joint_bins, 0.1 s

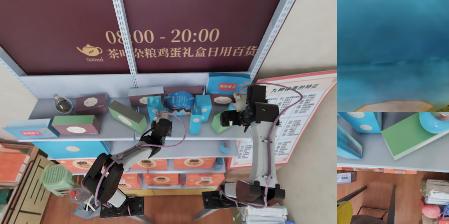R joints -13 77 98 -84 -6 -12, 273 -295 565, 45 0 -89, 1 -100 0, 94. L joints -40 91 51 6 -27 -17, 379 25 412, 86 -14 -49, -16 -99 1, 45. Camera -124 15 1244, 56 -2 -83, -7 -100 -2

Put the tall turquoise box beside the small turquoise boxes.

124 123 118 138 124 122 255 128 128 128 128 128 128 228
